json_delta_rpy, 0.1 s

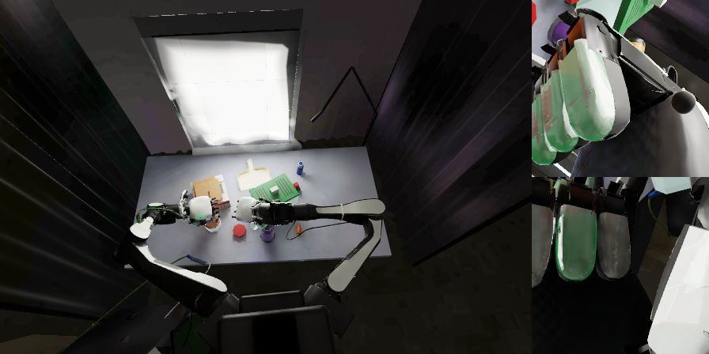R 294 39 210, -47 13 -87, -50 -85 14, 33, tips 48 100 70, 48 42 73, 23 73 8, 36 71 -7, 49 71 -22. L 359 245 124, -33 -23 -92, 25 -95 15, 19, tips 28 -95 75, 28 -48 77, 18 -73 13, 35 -70 1, 50 -70 -13. Camera -133 8 1280, 51 -2 -86, -9 -100 -2

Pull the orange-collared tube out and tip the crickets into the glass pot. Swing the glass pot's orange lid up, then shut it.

{"right": {"position": {"x": -0.6, "y": -6.1, "z": -1.6}, "rotation": {"roll": -0.6, "pitch": -0.5, "yaw": -0.8}, "grip": 0.00}, "left": {"position": {"x": -1.0, "y": -0.1, "z": -1.5}, "rotation": {"roll": 0.1, "pitch": -1.0, "yaw": -0.1}, "grip": 0.00}}
